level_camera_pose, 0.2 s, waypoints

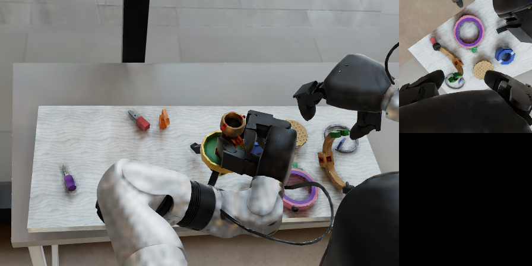R 286 589 508, 3 100 0, -91 3 41, 60, tips -24 63 126, -23 131 118, -53 60 56. L 128 607 482, -72 22 66, 69 7 72, 23, tips 2 67 127, 2 98 131, 42 40 58. Camera 780, 11 78 62, 99 -14 0
R572647377503600500409503541060t500500500i500500500m500500500 L532652371428522566569507572023t500500500i500500500m500500500

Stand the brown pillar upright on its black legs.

R578647373501600500408501540065 L534652371428520567569504573000
